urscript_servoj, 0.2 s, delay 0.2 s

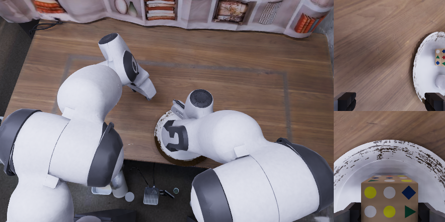R joints 26 22 -7 -141 9 163 92, 450 -101 63, 0 0 -100, -57 -82 0, 56. L joints -26 33 19 -111 -39 123 98, 556 117 107, -24 -33 -91, -52 -75 41, 78. Camera 147 -28 1020, 35 3 -94, 10 -100 0
servoj([0.4617, 0.3890, -0.1156, -2.4589, 0.1566, 2.8417, 1.5996]) # right
rq_move(73) # right
servoj([-0.4599, 0.5683, 0.3345, -1.9408, -0.6743, 2.1521, 1.7155]) # left
rq_move(0) # left

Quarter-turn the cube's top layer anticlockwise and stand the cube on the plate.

servoj([0.4602, 0.3976, -0.1128, -2.4575, 0.1595, 2.8493, 1.5997]) # right
rq_move(93) # right
rq_move(23) # left
